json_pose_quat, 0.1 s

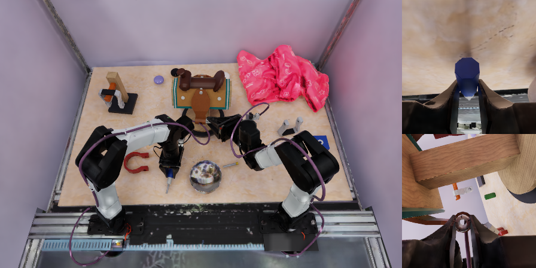R 358 -42 128, 81 55 -20, -26 2 -97, 19. L 180 116 31, -14 4 -99, -16 -99 -2, 22. Camera -161 -26 951, 49 2 -87, 0 -100 -3
{"right": {"position": [0.358, -0.042, 0.128], "rotation": [0.580, -0.655, 0.415, -0.249], "gripper": 0.019}, "left": {"position": [0.180, 0.116, 0.031], "rotation": [0.016, -0.994, 0.081, 0.074], "gripper": 0.022}}

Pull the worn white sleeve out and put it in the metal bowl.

{"right": {"position": [0.358, -0.043, 0.128], "rotation": [0.580, -0.655, 0.416, -0.249], "gripper": 0.011}, "left": {"position": [0.169, 0.114, 0.015], "rotation": [0.014, -0.990, 0.090, 0.105], "gripper": 0.008}}
